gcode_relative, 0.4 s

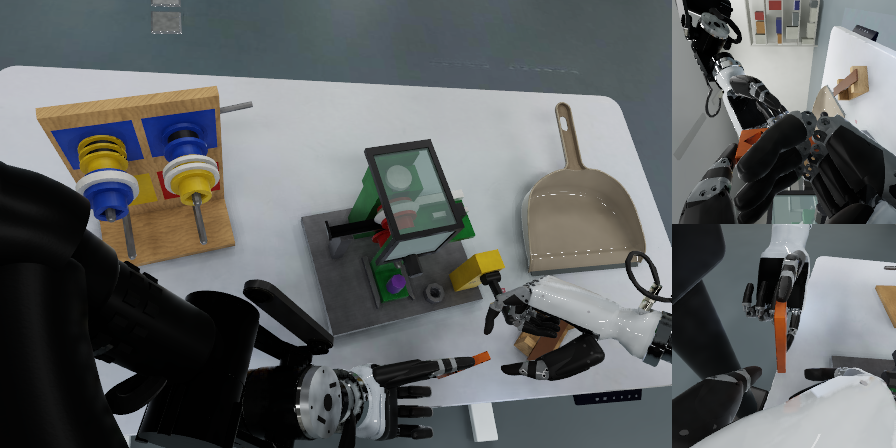R 231 -111 201, -28 82 -50, 95 31 -3, 37, tips -34 95 198, -37 156 216, -44 110 161, -64 116 153, -85 122 146. L 209 -50 189, 36 -93 0, 0 0 -100, 77, tips 37 87 191, 40 193 202, 46 120 151, 68 124 144, 89 128 137. Camera 146 195 762, 39 -19 -90, -7 -98 18

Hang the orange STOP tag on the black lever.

T1 G91 G1 X-8.5 Y21.1 Z-7.6 A-6.0 B-1.3 C-0.2 S36.2
T2 G91 G1 X0.0 Y0.0 Z0.0 A0.0 B0.0 C0.0 S62.9
